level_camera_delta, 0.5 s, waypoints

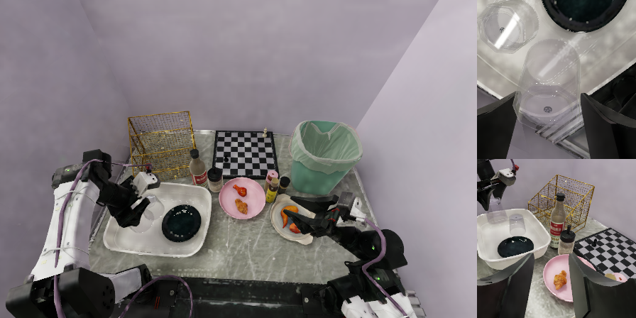R 159 496 250, -81 -22 54, 57 -8 82, 40. L -324 630 284, 26 94 21, 64 0 -77, 69. Camera 809, 2 77 63, 100 -3 0

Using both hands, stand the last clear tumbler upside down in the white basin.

R500500500500500500501 L488502491493504507459
